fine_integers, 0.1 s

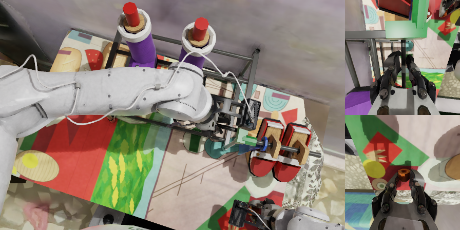R 202 -279 34, 1 25 -97, 100 1 1, 29. L 392 -84 210, 3 -47 -88, -100 -5 0, 12. Camera 221 -5 960, 21 7 -98, 30 -95 0
20248,-27872,3427,-20791,-21039,-2747,2901,39206,-8359,21022,20037,-18992,5038,1248

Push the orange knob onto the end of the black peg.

21626,-29619,7199,-20828,-21960,-4097,0,39186,-8342,21045,20039,-18999,5055,0
